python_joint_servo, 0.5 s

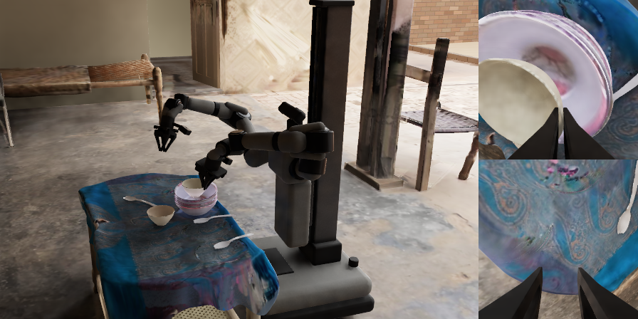R joints 26 111 66 -100 38 -41 -90, 486 -306 150, 25 27 -93, 60 71 37, 31. L joints -104 66 -82 -127 10 1 -61, 393 47 111, 23 -26 -94, -60 72 -34, 4. Torso joints 80. Base. Camera 785 1735 846, -28 -90 -34, -96 30 0
right.servo_j([0.446, 1.938, 1.157, -1.744, 0.670, -0.710, -1.572])
right.gripper.move(0.031)
left.servo_j([-1.813, 1.153, -1.426, -2.218, 0.181, 0.022, -1.056])
left.gripper.move(0.004)
torso.move(0.080)
base.move(0.000, 0.000, 0.000)

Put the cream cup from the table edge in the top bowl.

right.servo_j([0.419, 2.083, 1.094, -1.820, 0.682, -0.685, -1.405])
right.gripper.move(0.036)
left.servo_j([-1.796, 1.153, -1.449, -2.224, 0.154, 0.032, -1.029])
left.gripper.move(0.000)
